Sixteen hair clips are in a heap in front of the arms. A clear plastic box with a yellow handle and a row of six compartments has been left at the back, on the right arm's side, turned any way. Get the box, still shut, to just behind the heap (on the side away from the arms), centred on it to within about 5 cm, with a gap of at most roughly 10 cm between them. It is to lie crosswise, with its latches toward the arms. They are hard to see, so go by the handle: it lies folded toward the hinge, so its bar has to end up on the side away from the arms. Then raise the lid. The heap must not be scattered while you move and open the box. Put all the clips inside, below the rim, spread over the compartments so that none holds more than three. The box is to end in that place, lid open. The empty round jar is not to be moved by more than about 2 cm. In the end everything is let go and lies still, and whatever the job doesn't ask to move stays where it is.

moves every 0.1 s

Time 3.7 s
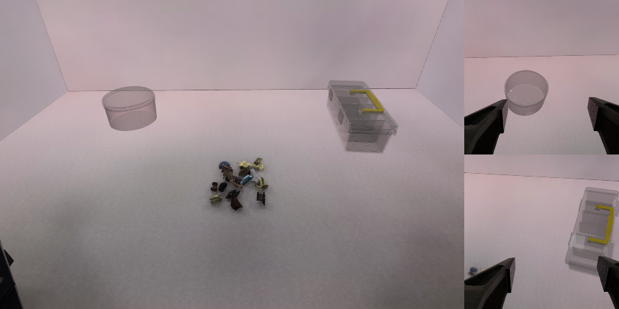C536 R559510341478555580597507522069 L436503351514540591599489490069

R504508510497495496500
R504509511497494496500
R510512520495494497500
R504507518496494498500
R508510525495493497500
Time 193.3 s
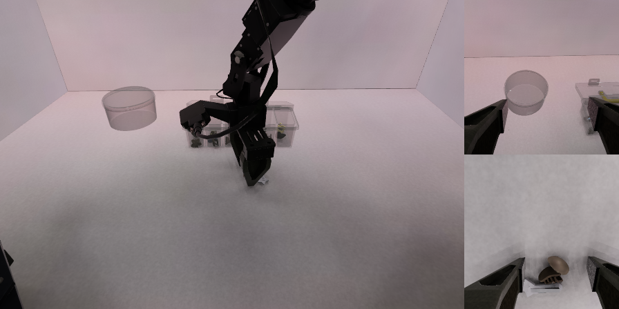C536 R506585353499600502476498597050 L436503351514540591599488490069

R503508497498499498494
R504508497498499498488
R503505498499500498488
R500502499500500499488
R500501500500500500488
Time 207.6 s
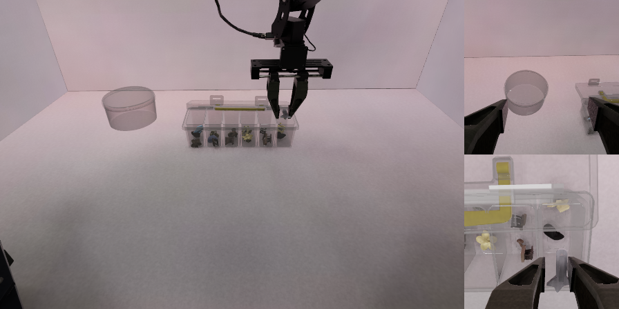C536 R525570381501600500600499500019 L436503351514540591599488490069

R501514501499501500505
R501508501
R503507500
R502506501
R503506501
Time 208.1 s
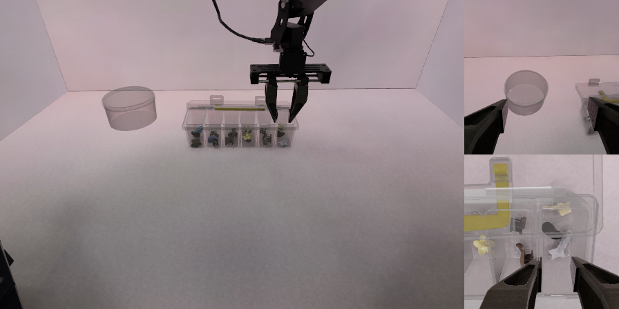C536 R525572381501600500600499500023 L436503351514540591599488490069

R502505501
R498490501
R494474501
R492475500500492500500
R490477501502484501500
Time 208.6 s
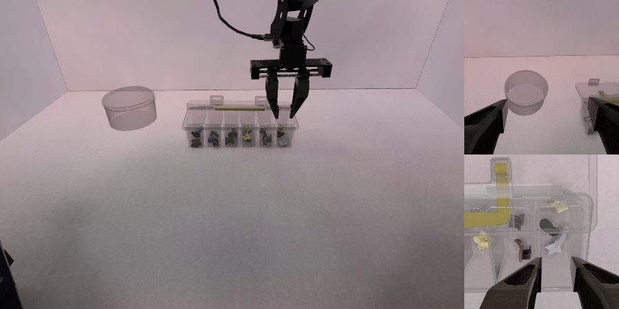C536 R525569381502600498600498504023 L436503351514540591599488490069

R486480501502478501506
R484479502502477501506
R482479501502477501508
R481480500502476501505
R481481501502476501506
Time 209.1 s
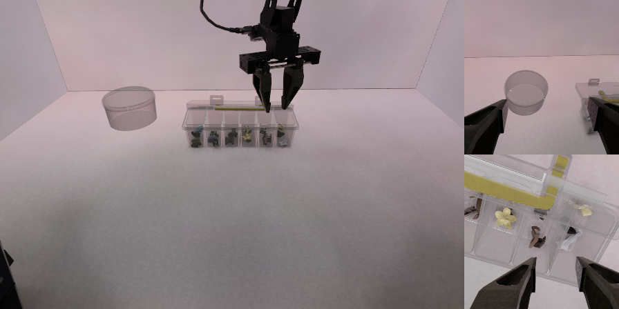C536 R521565381502600498592498538032 L436503351514540591599488490069

R482480501502477502500
R482481501501477502506
R482481501501477501500
R481483500501477501506
R481485498501477501500
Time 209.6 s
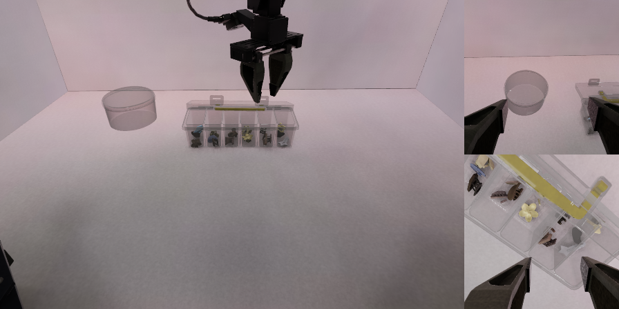C536 R515559382502600500573499568041 L436503351514540591599488490069

R481486498500477500506
R481487498500477500500
R482488498500477500506
R482489498500477500500
R482489498500477500506
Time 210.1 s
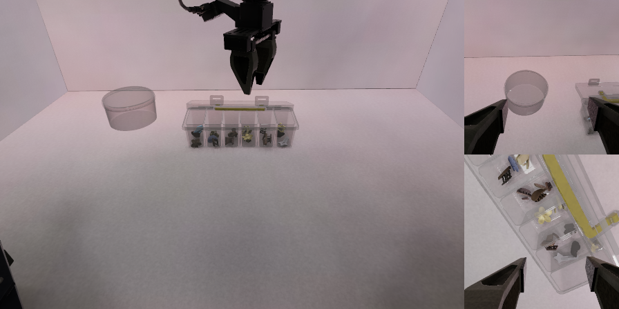C536 R509554383502600501545499589050 L436503351514540591599488490069

R482490497500476500500
R482489497500477501506
R482489498500477500500
R482489498500477500506
R482489497499477500500
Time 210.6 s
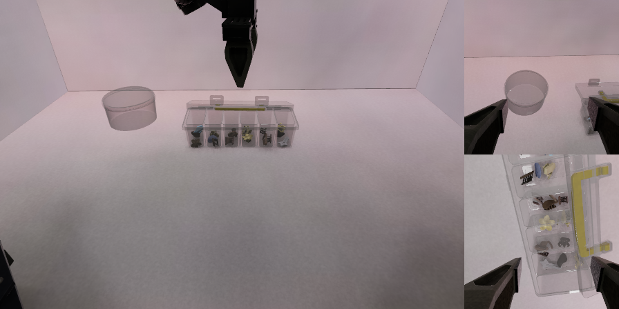C536 R504549384502600501511499599058 L436503351514540591599488490069

R486492496499485500500
R491496496500493500500
R495499497
R495499497
R496499497
R496499496
